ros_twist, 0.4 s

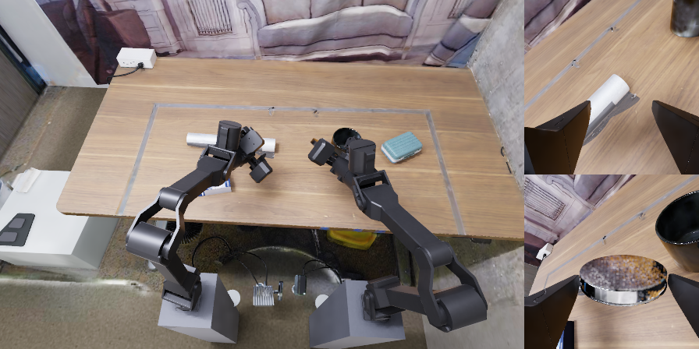R 381 -120 169, 83 31 -47, -5 -79 -61, 81. L 423 86 119, 68 -43 -59, -68 -67 -30, 57. Camera -134 34 903, 51 3 -86, 5 -100 -1

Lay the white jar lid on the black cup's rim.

right_twist: {linear: {x: 0.018, y: -0.018, z: -0.010}, angular: {x: -0.20, y: -0.22, z: 0.04}}
right_gripper: {position: 0.079}
left_twist: {linear: {x: 0.028, y: 0.035, z: -0.013}, angular: {x: 0.31, y: 0.09, z: -0.09}}
left_gripper: {position: 0.057}
